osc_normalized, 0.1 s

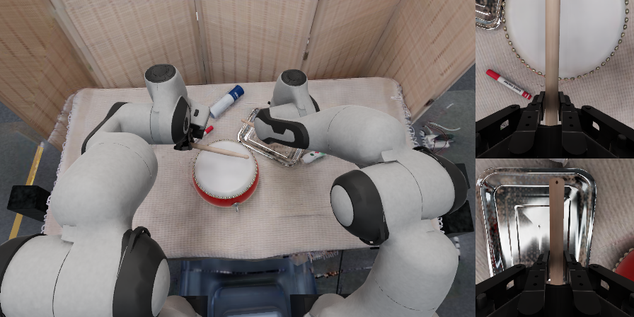R 611 -96 88, 2 5 -100, -88 48 1, 16. L 516 197 209, -2 -4 -100, -97 24 1, 16. Camera 71 39 1059, 42 0 -91, -1 -100 -1

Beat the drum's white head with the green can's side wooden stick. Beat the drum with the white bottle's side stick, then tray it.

[0.011, 0.000, -0.042, 0.000, -0.003, -0.004, 0.99, 0.007, -0.029, -0.004, -0.001, -0.003, -0.008, 0.99]
